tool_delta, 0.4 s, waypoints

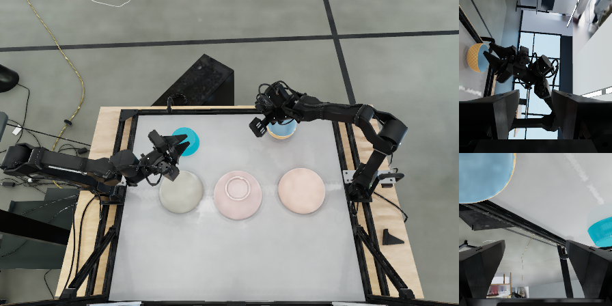R 94 902 568, -53 78 34, -62 -9 -78, 69. L -152 744 391, 79 1 61, -4 -100 7, 37. Camera 1016, -2 91 42, 100 2 0

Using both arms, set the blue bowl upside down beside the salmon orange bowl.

R557425440535487551501 L500500500500500500501
